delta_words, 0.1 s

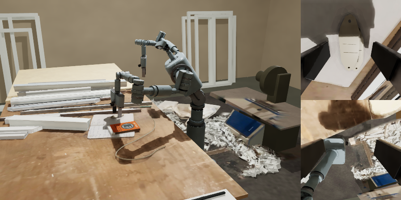R -62 656 2517, 0 100 0, 4 0 100, 87. L -252 788 1857, -7 99 9, -55 -11 82, 76. Base. Head 24 58. Camera 830, 0 34 94, 100 0 0

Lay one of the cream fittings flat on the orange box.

R right 0 L left 1 down 8 close 9 B500500500 E499500
